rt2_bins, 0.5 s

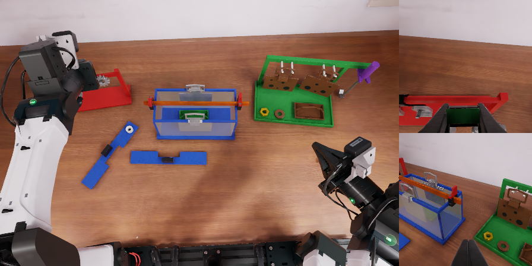R 233 -238 253, 85 48 -21, 50 -87 0, 0. L 469 313 251, 81 12 -58, 14 -99 0, 21. Camera 72 27 797, 35 -1 -94, -4 -100 0

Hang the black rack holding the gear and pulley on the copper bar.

0 128 128 128 128 128 128 255 116 73 156 127 125 120 255
